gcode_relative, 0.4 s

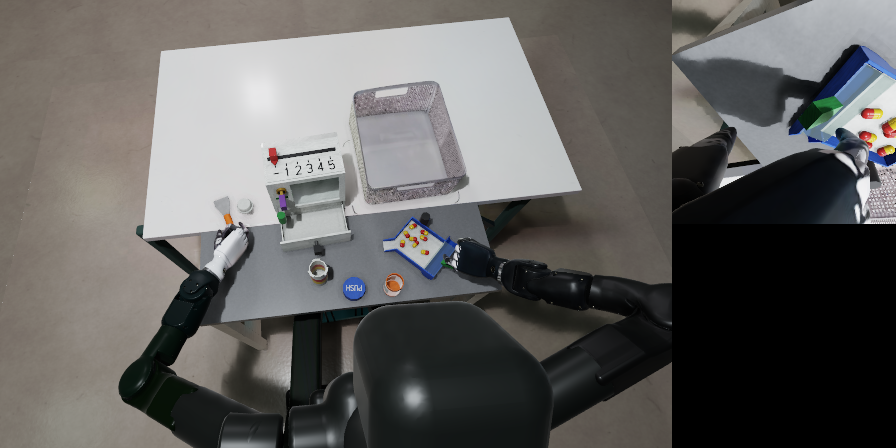R 361 -285 74, 33 -15 -93, 30 95 -5, 83, tips -15 61 175, -15 158 182, -23 96 122, -42 99 120, -60 102 115. L 521 347 38, 87 32 -37, 34 -94 -1, 51, tips -4 88 170, -7 155 180, 4 105 117, 24 109 118, 42 111 116. Camera 63 58 1043, 40 -1 -91, -8 -100 -2

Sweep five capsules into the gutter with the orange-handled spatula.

T1 G91 G1 X0.0 Y0.0 Z0.0 A0.0 B0.0 C0.0 S87.7
T2 G91 G1 X0.1 Y0.6 Z-8.9 A0.0 B0.0 C0.0 S48.2
